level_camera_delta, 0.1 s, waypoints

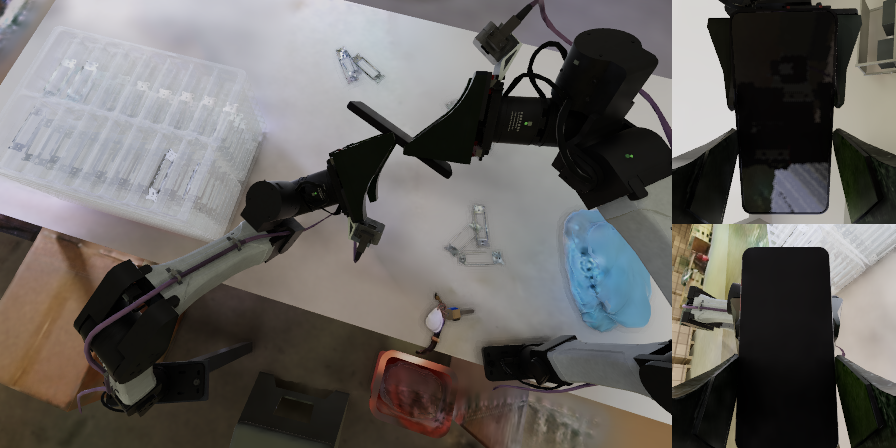R 112 415 227, -96 21 20, 28 79 54, 76. L 76 425 232, 90 -42 14, 28 79 55, 77. Camera 788, 0 97 26, 100 0 0

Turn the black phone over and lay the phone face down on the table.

R499480497525497500459 L504490494523498504459
